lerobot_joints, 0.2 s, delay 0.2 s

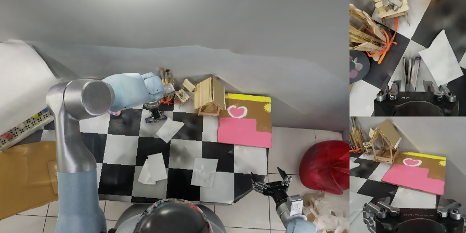R joints -112 77 72 135 17 -32 -38, 291 -339 125, 77 19 -61, 25 -97 0, 104. L joints 126 83 -55 -82 -107 35 18, 503 109 36, 0 0 -100, -89 -45 0, 47. Camera 79 8 1233, 34 1 -94, 7 -100 2
{"right_j1.pos": -111.8, "right_j2.pos": 77.4, "right_j3.pos": 71.5, "right_j4.pos": 134.8, "right_j5.pos": 17.2, "right_j6.pos": -32.0, "right_j7.pos": -37.9, "right_grip.pos": 100, "left_j1.pos": 126.1, "left_j2.pos": 83.1, "left_j3.pos": -54.6, "left_j4.pos": -82.0, "left_j5.pos": -106.9, "left_j6.pos": 35.1, "left_j7.pos": 17.8, "left_grip.pos": 46}

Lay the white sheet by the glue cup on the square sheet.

{"right_j1.pos": -111.8, "right_j2.pos": 77.4, "right_j3.pos": 71.5, "right_j4.pos": 134.8, "right_j5.pos": 17.2, "right_j6.pos": -32.0, "right_j7.pos": -37.9, "right_grip.pos": 100, "left_j1.pos": 123.7, "left_j2.pos": 84.9, "left_j3.pos": -59.7, "left_j4.pos": -87.4, "left_j5.pos": -131.2, "left_j6.pos": 40.1, "left_j7.pos": -1.0, "left_grip.pos": 32}
